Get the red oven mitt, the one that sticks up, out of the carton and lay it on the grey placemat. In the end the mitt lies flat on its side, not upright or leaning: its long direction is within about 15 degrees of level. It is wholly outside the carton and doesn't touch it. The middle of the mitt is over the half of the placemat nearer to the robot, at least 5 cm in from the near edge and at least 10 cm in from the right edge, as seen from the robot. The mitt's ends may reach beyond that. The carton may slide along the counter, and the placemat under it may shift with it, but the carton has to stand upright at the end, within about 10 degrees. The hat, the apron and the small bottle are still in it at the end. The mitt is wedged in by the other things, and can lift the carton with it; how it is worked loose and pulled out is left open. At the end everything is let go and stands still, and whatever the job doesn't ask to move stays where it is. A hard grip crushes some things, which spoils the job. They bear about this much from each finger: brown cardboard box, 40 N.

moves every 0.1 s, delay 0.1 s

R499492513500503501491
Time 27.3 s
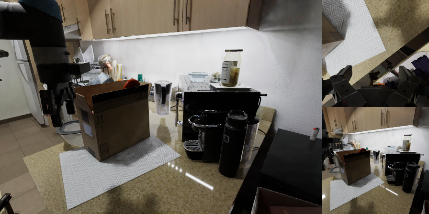C520 R427551355498600499516500401085

R498484525500506502491
R496473545500511503474
R495467556499514504482
R495467565499516504468
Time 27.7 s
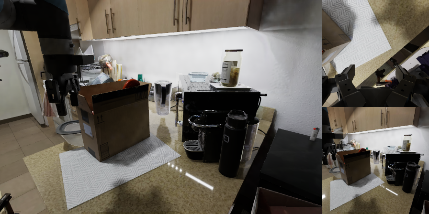C520 R427543366496600500506500400067

R497471565499517505483
R500479567500518505472
R503484569499518506485
R506492571499519506475
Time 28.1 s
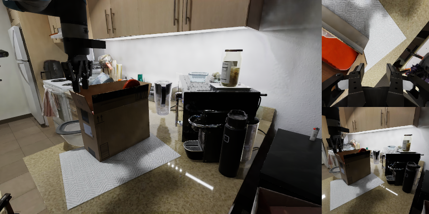C520 R426533390491600501484499401036

R509497572499520506487
R510501572499521506476
R511502572499520506487
R515507570499520506485
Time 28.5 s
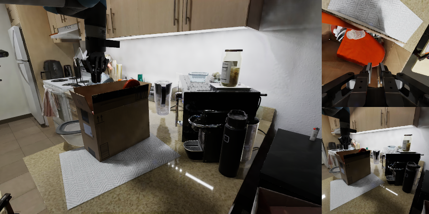C520 R430531417485599503460497408010

R520512568499519505495
R521517556499516505500
R520517547499513504500
R514514531499509503500
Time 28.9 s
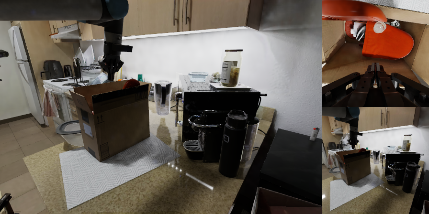C520 R438534440480598507440494420001

R510511522499506502500
R503506509
R500504504
R498502500
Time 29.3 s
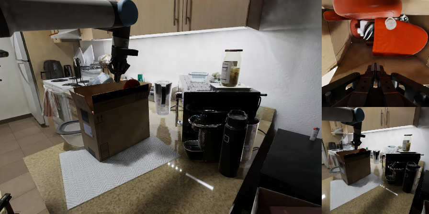C520 R442537447479597508435492424001

R498502500
R498502500
R499502500
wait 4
R497513501
R494525502
R490544503
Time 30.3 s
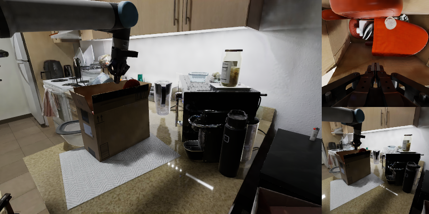C520 R441540447478597507435491424001

R488552504
R486558504501501500499
R486557505
R488549504
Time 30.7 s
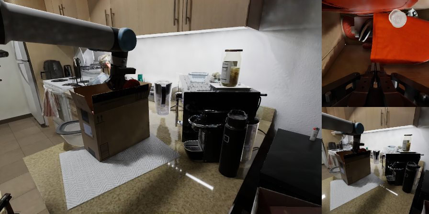C520 R436560449478597507435491425001

R490542504
R494530503
R496523502
R498515502
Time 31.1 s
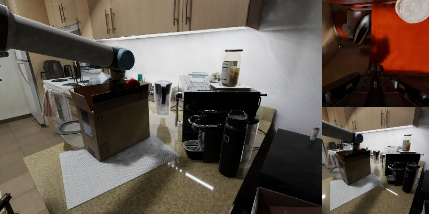C520 R433575450478597508435491425001

R498514501
R499514501
R500514501
R500515501
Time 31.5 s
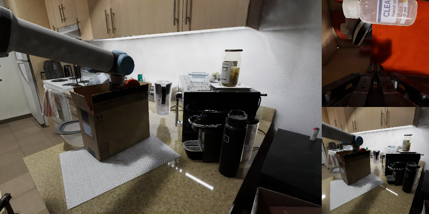C520 R432579450478597508434492425001

R499515500
R499517500
R499517500
R499518500
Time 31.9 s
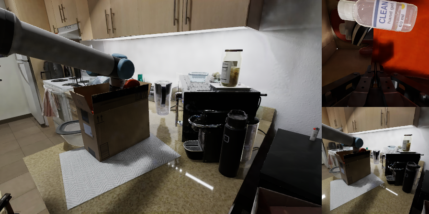C520 R432583451478597509434492425001

R499517499
R500517499
R500517499
R500516499
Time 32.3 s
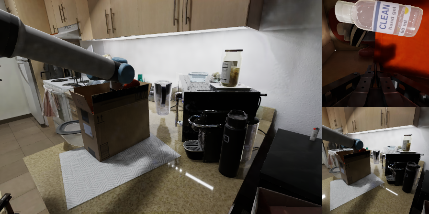C520 R432587451478597509435492425001

R500514499
R500510499
R501507499
R501505498
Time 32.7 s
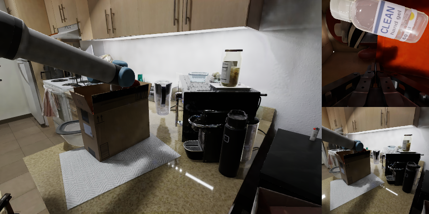C520 R432590451478597509435492425001

R501504498
R501503499
R501503499
R501503499
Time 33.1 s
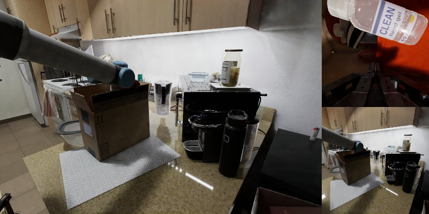C520 R432591451478597508435492425001

R501502499
R501502499
R501502499
R504487498
R507472498
R511449498
R514436498
R516426497501499498499
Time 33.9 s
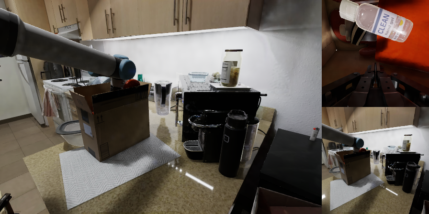C520 R433580450477597507435490425001

R516427496501497498499
R514434494502491494514
R513439492503486491500
R510447489504478486512
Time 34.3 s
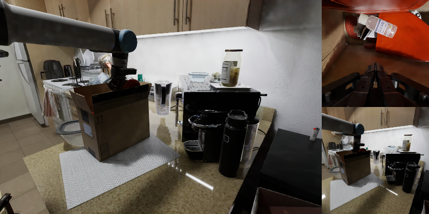C520 R438556449481598507440494420007

R508451487504473484500
R507455486504469481506
R507455486504469481508
R508460485504469481515
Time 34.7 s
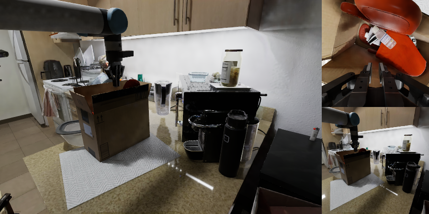C520 R441540444498600507470506405017

R509464484504468482508
R512471483505468481514
R514475482505469481507
R517482479504469481513
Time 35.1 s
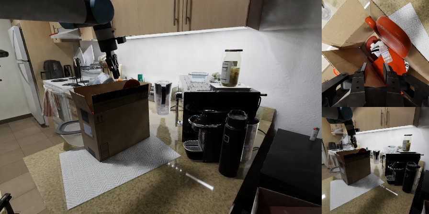C520 R445530439516597515513513402032

R520486478504469482507
R521490477504469482513
R522491477504470482507
R519492480504473483510
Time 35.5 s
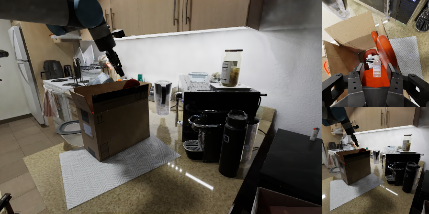C520 R451526432529591529553510416046

R517493483503477486505
R511494488503484490506
R508495491502490493500
R504495495501496497500
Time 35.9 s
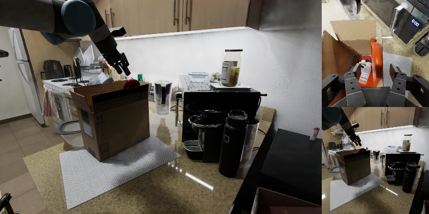C520 R457525426533585541575503433054

R503495497
R501495498
R502497499
R502497499
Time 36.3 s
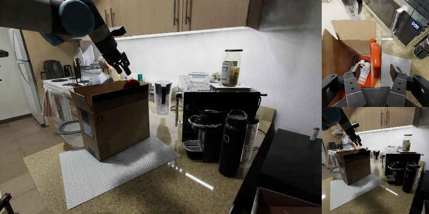C520 R457525426533585542576502435055

R501497499
R500498499
hold
hold
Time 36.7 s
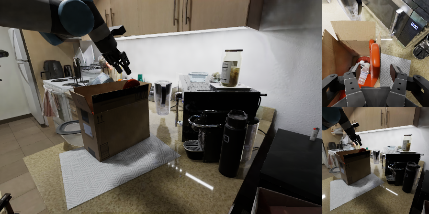C520 R457524425534584542576502435055

hold
R503506503
R505512506
R509523511500499500488
R511529513500499500488
R511531513500500500484
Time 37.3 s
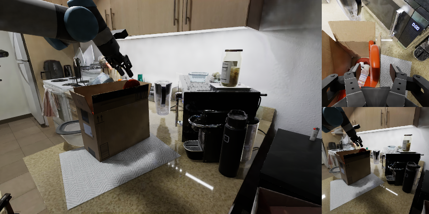C520 R460529428534584542576502435049

R510527511500500500495
R506519508500500500493
R504515506
R501509503
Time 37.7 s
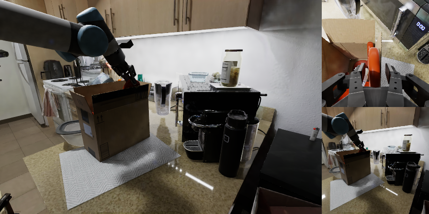C520 R463537431534584543576502436037

R500506501
R499504501499500501464
R499504501499500501464
R499503501499500500466
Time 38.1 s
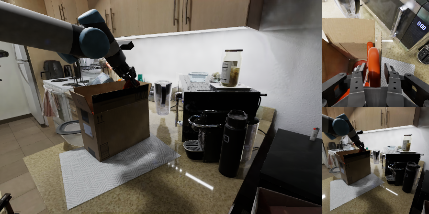C520 R464538432534584543576502436027

R499502500500500500481
R499502500500500500482
R499502500500500501482
R500502500499500500482
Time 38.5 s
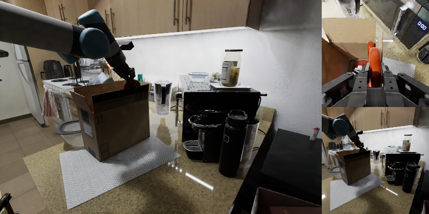C520 R463538432534584543576502436018

R500502500
R500502500
R500502500
R500502500
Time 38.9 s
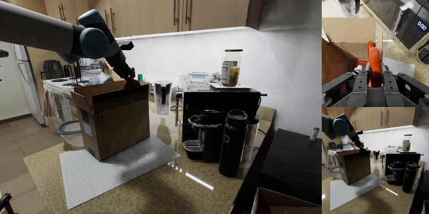C520 R463538432534584543576501436018

R500502500
R500502500
R500502500
R500502500
R500502500
R500502500
R500502500
R500502500
R500496500
R500490499
R501480499
R501472499
R502463499
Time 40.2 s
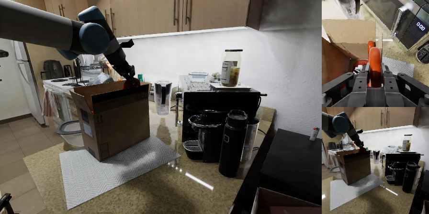C520 R463534432534584542576501436018

R502458498
R502455498
R502455498
R502461499
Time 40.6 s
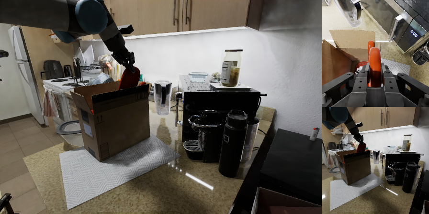C520 R464521431534585542576501436018

R502467498
R501480499
R501489499
R500495499
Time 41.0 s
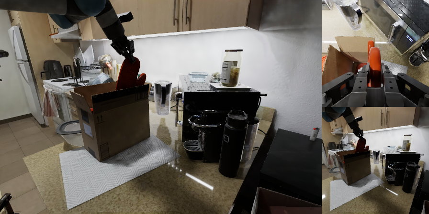C520 R464512431534584542576501436018

R500495499
R500495499
R500497500
hold
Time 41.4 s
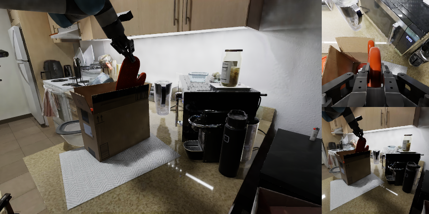C520 R464511431534584542576501436018

hold
R500485499
R500472499
R500451497
R499441497
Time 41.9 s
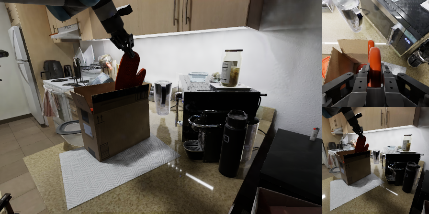C520 R464504430534584542576501436018

R497436493
R494440490501500500490
R489444482502500500490
R486446478503500499490
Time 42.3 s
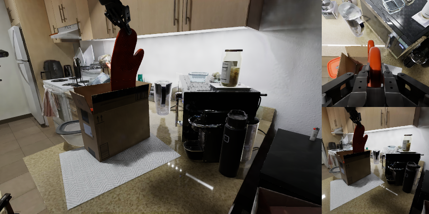C520 R463481427534583543576502436017

R481448472503500499490
R479450469504500499490
R480453465504500499490
R483457463504500499490
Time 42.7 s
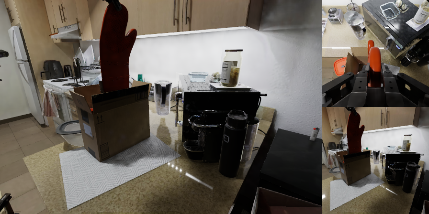C520 R456462417536581547576504436017

R495472455504499502490
R505486448503499504490
R512502442503499506490
R512509442502499506490
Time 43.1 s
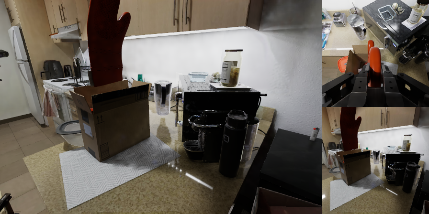C520 R455452400533580551577508437017

R508523444503499507490
R504533447504499507490
R497546451505499508490
R494552454505498508490
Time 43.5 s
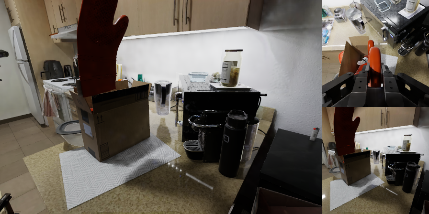C520 R457461379526580554576517438017

R492556455504498508490
R493556455504499507490
R493557457505499508490
R493558459506499508490
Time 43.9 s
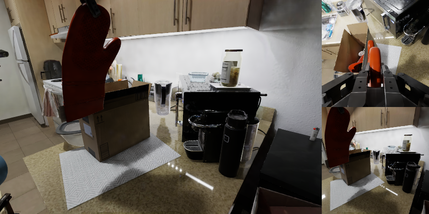C520 R455481362517579559575528441017

R492559465507498509490
R493560469507499510490
R493561477508499511490
R494561481508499511490
